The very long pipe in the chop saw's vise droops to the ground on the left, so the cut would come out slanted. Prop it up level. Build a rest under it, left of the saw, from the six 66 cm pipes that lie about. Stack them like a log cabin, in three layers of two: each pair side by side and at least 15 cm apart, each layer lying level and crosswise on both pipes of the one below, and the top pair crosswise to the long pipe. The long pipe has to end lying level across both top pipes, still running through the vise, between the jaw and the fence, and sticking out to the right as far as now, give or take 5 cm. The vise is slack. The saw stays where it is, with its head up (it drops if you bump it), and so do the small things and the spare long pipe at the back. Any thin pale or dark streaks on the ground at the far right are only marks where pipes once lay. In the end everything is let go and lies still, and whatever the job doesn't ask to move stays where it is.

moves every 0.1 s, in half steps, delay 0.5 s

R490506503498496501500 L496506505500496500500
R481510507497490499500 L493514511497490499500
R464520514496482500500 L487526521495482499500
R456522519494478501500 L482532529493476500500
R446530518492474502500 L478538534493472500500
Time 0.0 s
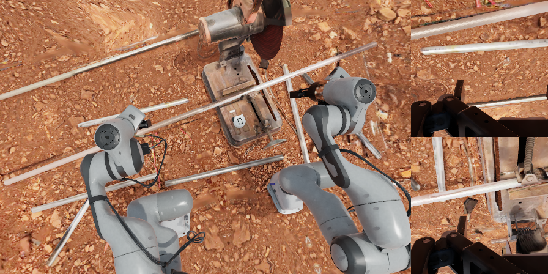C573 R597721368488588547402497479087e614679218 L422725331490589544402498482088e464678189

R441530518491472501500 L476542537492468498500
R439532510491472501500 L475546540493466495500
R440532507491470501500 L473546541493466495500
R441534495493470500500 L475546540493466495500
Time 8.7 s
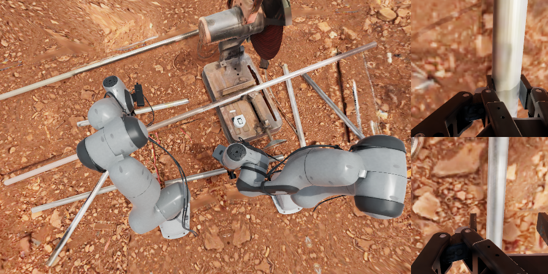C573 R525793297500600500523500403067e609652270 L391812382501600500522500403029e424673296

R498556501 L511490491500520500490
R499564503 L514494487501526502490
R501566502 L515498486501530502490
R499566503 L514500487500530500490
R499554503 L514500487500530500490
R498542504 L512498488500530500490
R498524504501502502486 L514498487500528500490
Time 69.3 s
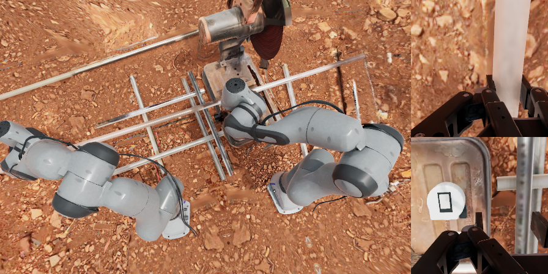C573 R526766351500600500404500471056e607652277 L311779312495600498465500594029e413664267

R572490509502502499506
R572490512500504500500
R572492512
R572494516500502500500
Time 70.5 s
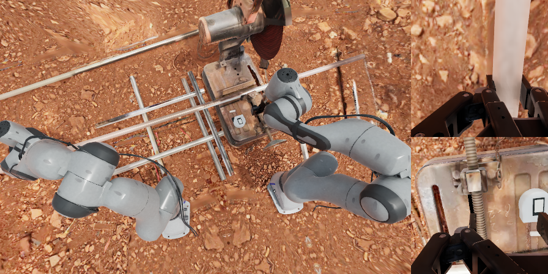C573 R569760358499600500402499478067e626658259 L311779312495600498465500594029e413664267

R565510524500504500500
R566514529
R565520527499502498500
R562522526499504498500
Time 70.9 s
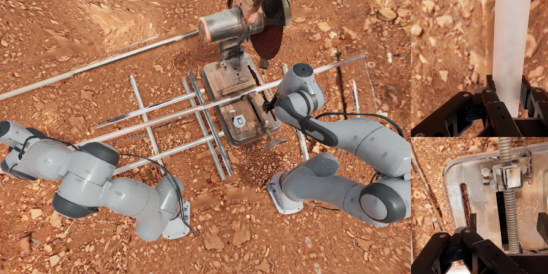C573 R583761363499600500402499481067e626658257 L311779312495600498465500594029e413664267

R561528525
R559532526502502499500
R557536527502504499500
R555538526
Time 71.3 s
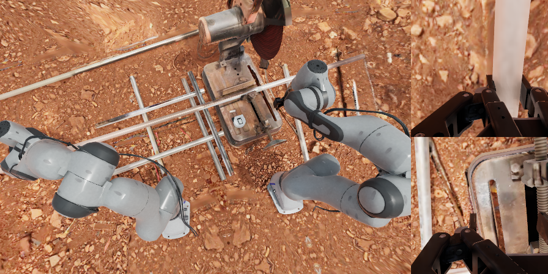C573 R596763368498600499401498483067e625657259 L311779312495600498465500594029e413664267

R551542524499502498500
R551546524499504498500
R546548524
R544548523500502500500
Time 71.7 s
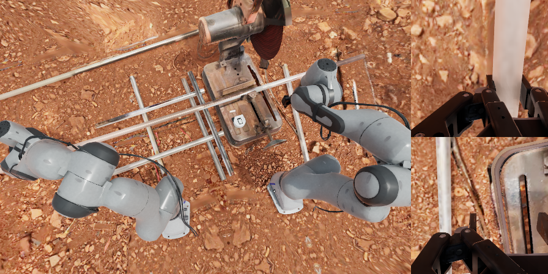C573 R608770374498600500401498486067e622655265 L311779312495600498465500594029e413664267

R524528514
R520526511
R518526511500502500500
R528536512
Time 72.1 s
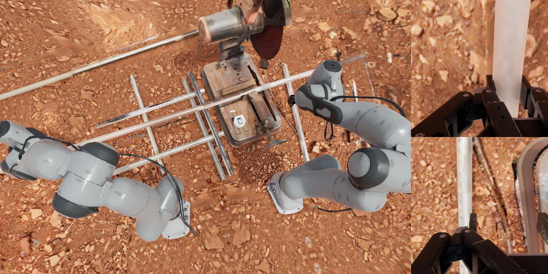C573 R619779378499600500401499488067e619654274 L311779312495600498465500594029e413664267

R512522509
R506514506
R509514504
R512520505500502500500
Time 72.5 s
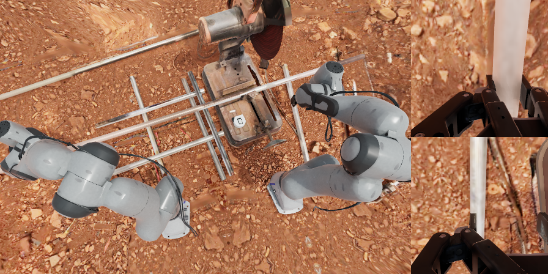C573 R625785381499600500401499489067e616653283 L311779312495600498465500594029e413664267

R507518505
R505512504
R506512503
R506512503
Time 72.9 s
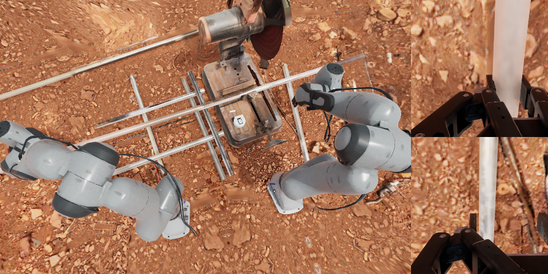C573 R627789382500600500401500490067e613653289 L311779312495600498465500594029e413664267

R504512502
R501506502
hold
hold
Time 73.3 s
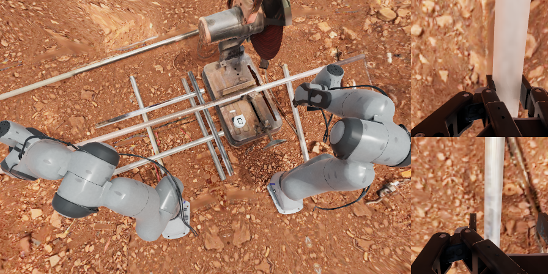C573 R629792383500600500400500490067e611653293 L311779312495600498465500594029e413664267

hold
hold
R500518500
R501534502
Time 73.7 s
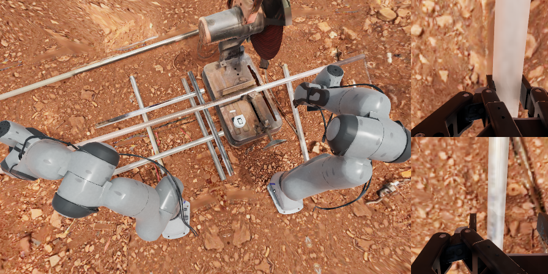C573 R630793384500600500400500490067e610654295 L311779312495600498465500594029e413664267

R502556503502502499500
R499566505
R498568504
R499566503
R500552504
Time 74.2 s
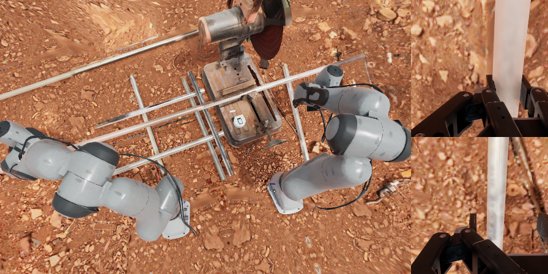C573 R630796384500600499400499490067e607655299 L311779312495600498465500594029e413664267

R499542503
R499524503500500500486
R498514501500500500486
R499504503500500500480
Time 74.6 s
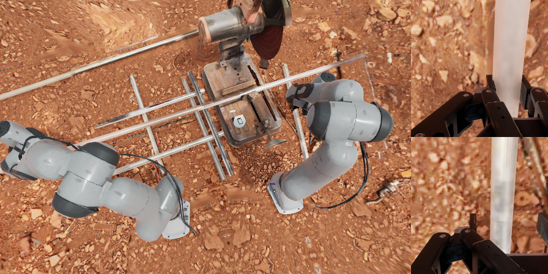C573 R630810384500600500400500491067e599659311 L311779312495600498465500594029e413664267

R498502501500500500491
R500502500500500500460
R500502500500500500460
R500502500500500500460
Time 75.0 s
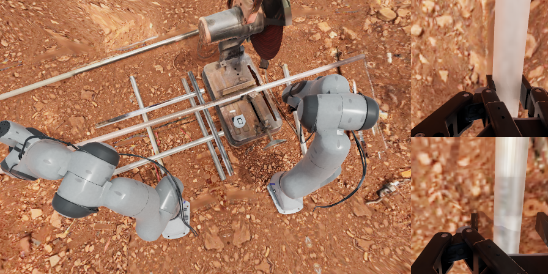C573 R630816384501600500400501491055e596662319 L311779312495600498465500594029e413664267

R500500500500500500466
R500502500500500500471
R500502500500500500471
R500490500500500500471
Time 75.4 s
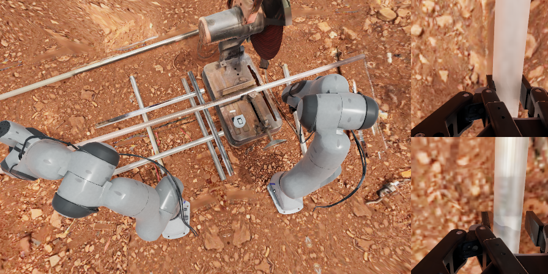C573 R630816384500600500400500491033e595663319 L311779312495600498465500594029e413664267

R500478500
R499468498499498503490
R497462495
R502470480501496506490
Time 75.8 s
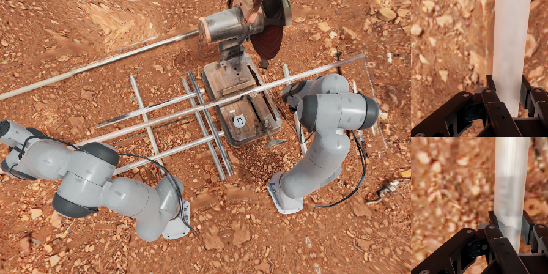C573 R630816384500600500400500491028e596662318 L311779312495600498465500594029e413664267

R505480469501492506490
R508484454500488507490
R514484448499488505490
R516486444500488507490
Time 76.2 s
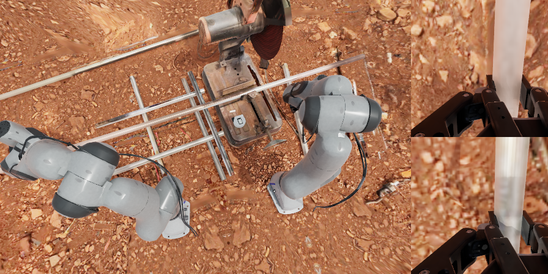C573 R630812384499600499400499490028e597660315 L311779312495600498465500594029e413664267

R515488447501488506490
R519492449500488504490
R519492449500488504490
R520492451500490504490
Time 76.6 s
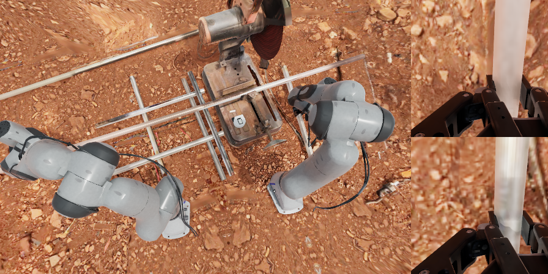C573 R632809375496600498402496483028e603657307 L311779312495600498465500594029e413664267

R522492450502490503490
R522492450500488504490
R524494449500488504490
R527490454500490504490
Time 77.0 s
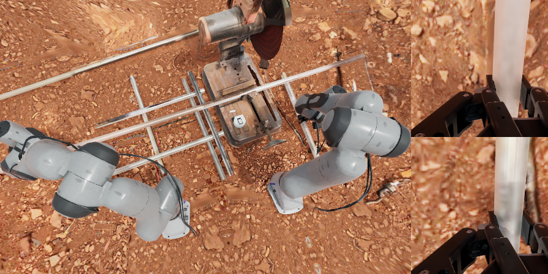C573 R635809363492600497404492475028e610654298 L311779312495600498465500594029e413664267

R525488455500490504490
R526484453500490504490
R532482451499490503490
R530478457499490503490
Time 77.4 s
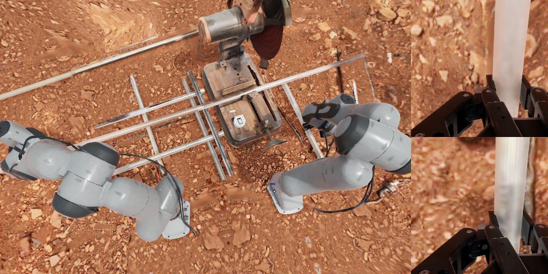C573 R641808352490599496406489467028e615653288 L311779312495600498465500594029e413664267

R525476464499490503490
R520478475499492503490
R513484483
R516478484501494502490
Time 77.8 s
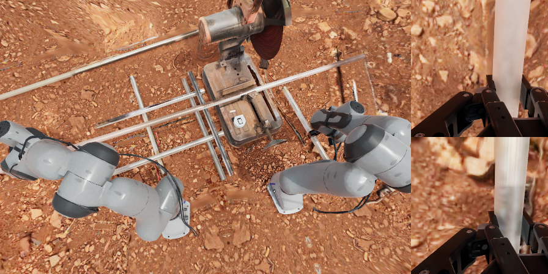C573 R646806342488599494409487461028e619653278 L311779312495600498465500594029e413664267

R520470479501490502490
R518470480501492502490
R512478488
R500492500
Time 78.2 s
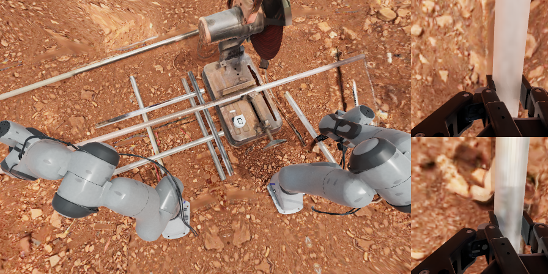C573 R651803336486599493411485456028e619654267 L311779312495600498465500594029e413664267

R501494502
R501494502
R503494501
R501494502
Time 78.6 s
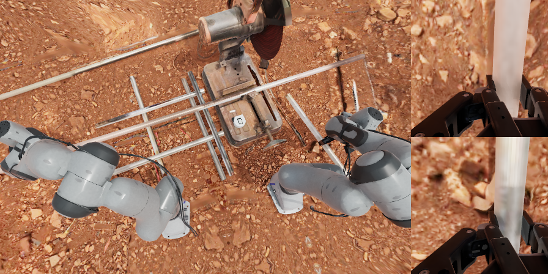C573 R654799332486599493414484452028e619655261 L311779312495600498465500594029e413664267

R501496502
R501496502
R501496502
R507482496499496498490
R510470489499492498490
R513444486500488500490
R510430485502484499490
R495412491502480496490
R484406496501478495490
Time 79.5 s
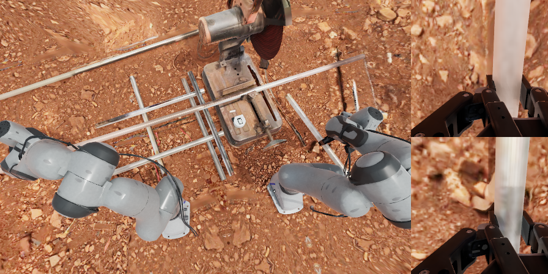C573 R654798332486599492414484451028e618656257 L311779312495600498465500594029e413664267

R469408502502474496490
R465414507502474496490
R454430513502476499490
R449444516502476499490
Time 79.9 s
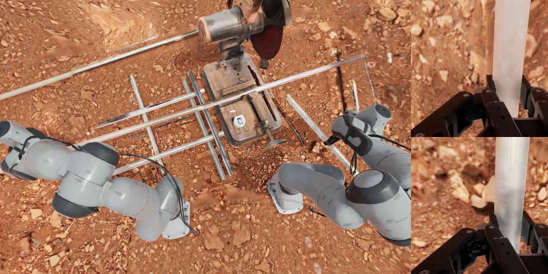C573 R655785330488599492421486441028e614660244 L311779312495600498465500594029e413664267

R443462517500476500490
R439470519500476500490
R432480519498476501490e533512493
R431484521500478500490e537508499
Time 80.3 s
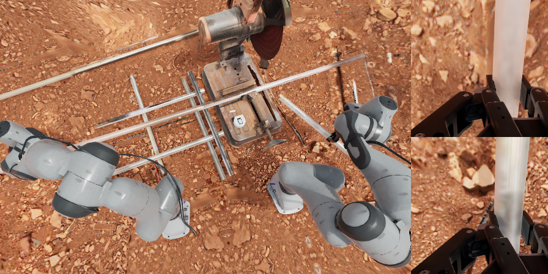C573 R648769331492599492433489427028e611668230 L311779312495600498465500594029e413664267

R430488520498480501490
R432490519498480501490
R433492516498482501490
R431494517498482501490
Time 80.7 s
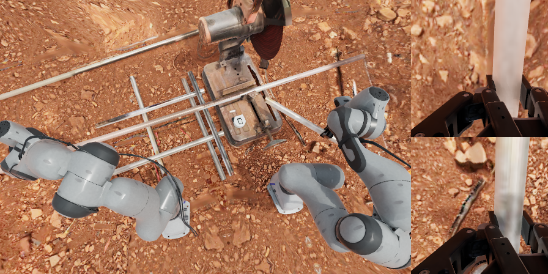C573 R635763335494599490448488416028e614671227 L311779312495600498465500594029e413664267

R433494516500484500490
R432494514499486498490
R430494511500488500490
R428496507500490500490
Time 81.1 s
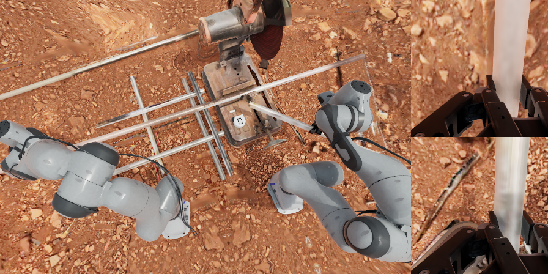C573 R621762339495599488461487409028e620671229 L311779312495600498465500594029e413664267

R430496506502492499490
R430496504502492499490
R429496505503494501490
R429496505503496501490
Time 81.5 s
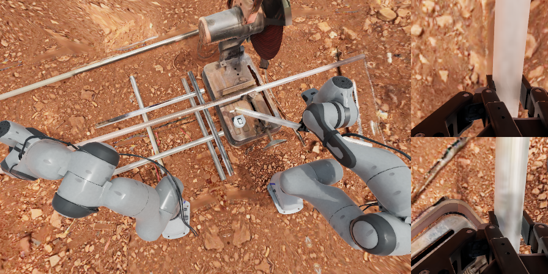C573 R606762341496599486472486405028e624669233 L311779312495600498465500594029e413664267

R429496502503496498490
R428496500503496498490
R428496500e509488532
R427496498503498501490e506486534
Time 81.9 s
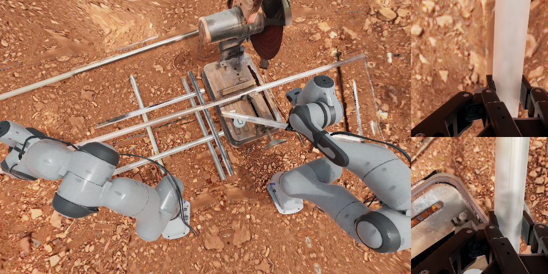C573 R591762341497599487478487403028e627667238 L311779312495600498465500594029e413664267

R427496498504496500490
R427494498
R429496497
R427496498502498499490
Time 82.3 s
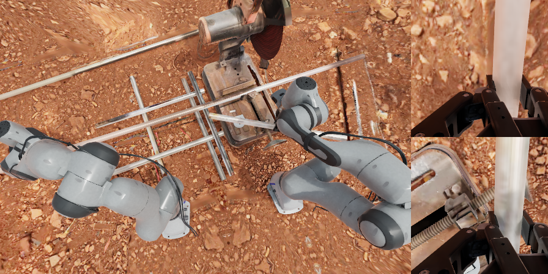C573 R577762341498599489481489402028e628664243 L311779312495600498465500594029e413664267

R426496497
R427496494
R428496496501498502490
R429496497
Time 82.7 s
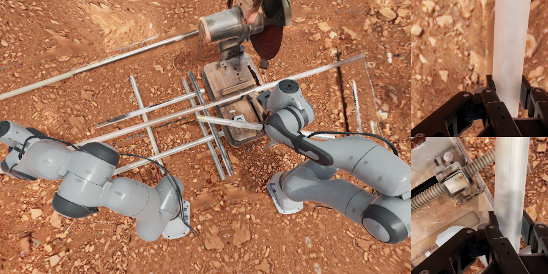C573 R562762340499600491483491402028e627661249 L311779312495600498465500594029e413664267

R426496497
R427496494502500499490
R427496494
R427496494501498502490
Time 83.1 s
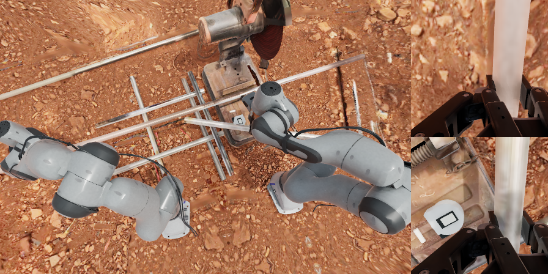C573 R548763338499600492485492401028e622657257 L311779312495600498465500594029e413664267

R427496494
R429498493
R427498490
R427496490500500500490
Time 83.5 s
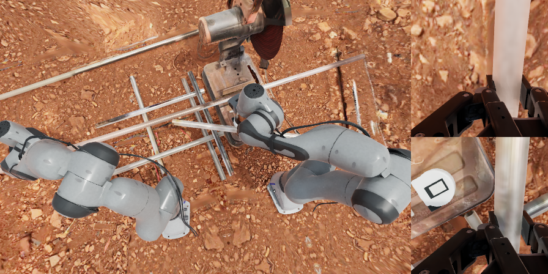C573 R533763337500600493486493401028e615654264 L311779312495600498465500594029e413664267

R428496488497500499490
R429498486
R430498483497502499490
R432500475497504502490
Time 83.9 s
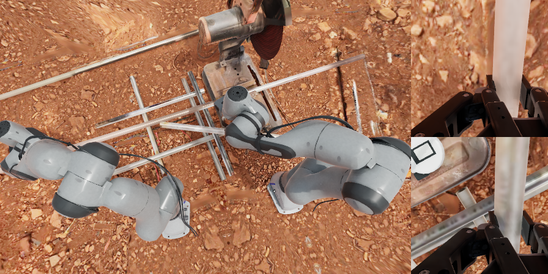C573 R518764334499600493487493401028e607652271 L311779312495600498465500594029e413664267

R436502470497506502490
R441506470497506502490
R447514461496506500490
R455522455492510502490
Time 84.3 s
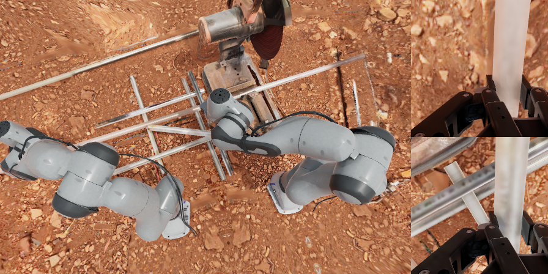C573 R504765331500600491487491401028e598652277 L311779312495600498465500594029e413664267

R462526450494510501490
R470528448493512504490
R479530445492512502490
R487534445490514503490
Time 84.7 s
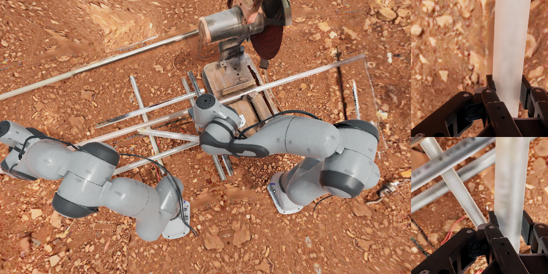C573 R492767323499599488484488402028e591652281 L311779312495600498465500594029e413664267

R492538447490514503490
R494540446490514506490
R500542449490514506490
R498546457490518506490
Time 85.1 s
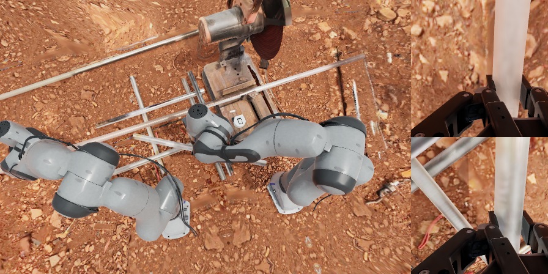C573 R486774312496598482476481405028e586653283 L311779312495600498465500594029e413664267

R497552463490522506490
R496538477494516506490
R490526494498512504490
R482516508498514504490
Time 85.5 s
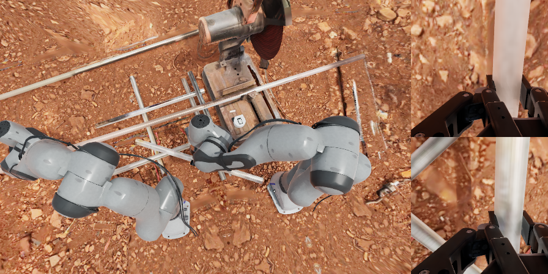C573 R486783301492596475467474409028e583654284 L311779312495600498465500594029e413664267

R468522533498522501490
R458524550500526500490
R463508544500518500490
R467498542502516499490
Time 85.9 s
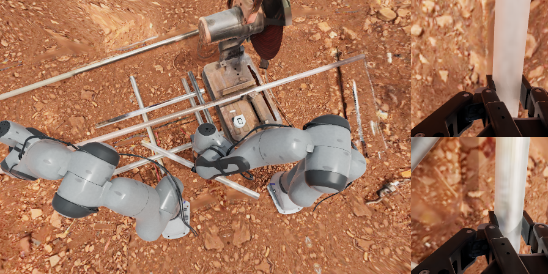C573 R485792295486595471457468415028e579655286 L311779312495600498465500594029e413664267

R465494548505520497490
R462496550506518499490
R464498546505514497490
R469494541504514495490
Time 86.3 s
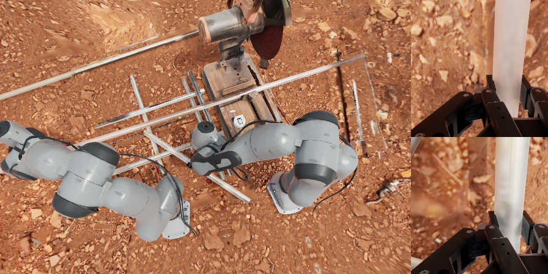C573 R479797303481594473445467423028e573658290 L311779312495600498465500594029e413664267

R464490546505516497490
R467492547502516496490
R467498554504516495490
R462496562506518494490
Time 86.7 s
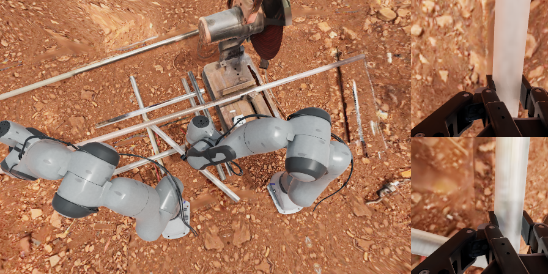C573 R473797312480595478435470430028e569660293 L311779312495600498465500594029e413664267

R473494541504512495490
R481496532502510496490
R481494532502512496490
R475496549505514497490
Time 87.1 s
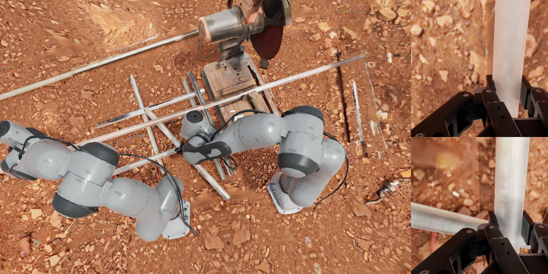C573 R466797321481597483426474438028e565663296 L311779312495600498465500594029e413664267

R475500549504514495490
R478500545503516494490
R479498543503516494490
R481498543505516493490
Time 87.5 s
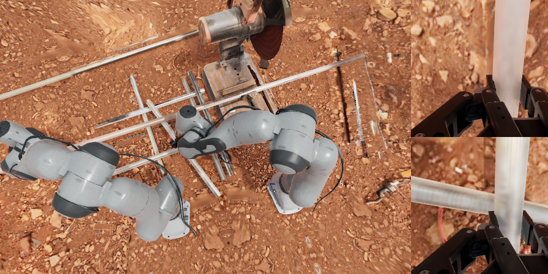C573 R461797329482597487420477445028e560666299 L311779312495600498465500594029e413664267

R485500539505516493490
R489500525503510494490
R492498521505508493490
R495498524506510490490
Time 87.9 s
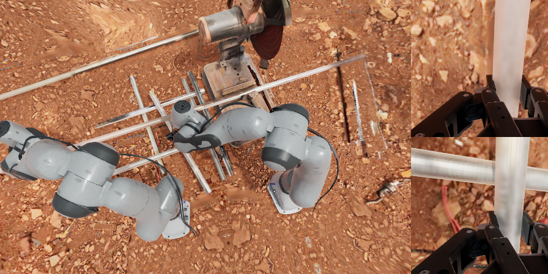C573 R457798339484598491413482454028e556670301 L311779312495600498465500594029e413664267

R496496521505508493490
R498496513504504491490
R503494510506504487490
R501498506506502487490
